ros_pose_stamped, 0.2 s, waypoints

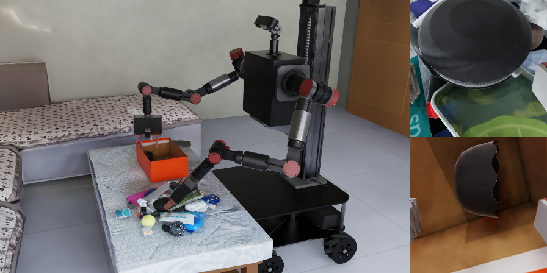R 543 -282 97, 1 1 -100, 95 -31 0, 70. L 578 271 61, 47 -43 -77, -64 -77 4, 70. Camera 943 1677 869, -32 -88 -34, -94 34 0
right_pose: {position: {x: 0.5426, y: -0.2825, z: 0.0970}, orientation: {x: -0.809, y: -0.587, z: -0.004, w: 0.000}}
right_gripper: {position: 0.0698}
left_pose: {position: {x: 0.5776, y: 0.2712, z: 0.0612}, orientation: {x: 0.886, y: -0.316, z: 0.311, w: 0.133}}
left_gripper: {position: 0.0700}

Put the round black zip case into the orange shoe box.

right_gripper: {position: 0.0696}
left_pose: {position: {x: 0.5831, y: 0.2662, z: 0.0521}, orientation: {x: 0.885, y: -0.316, z: 0.315, w: 0.134}}
left_gripper: {position: 0.0692}
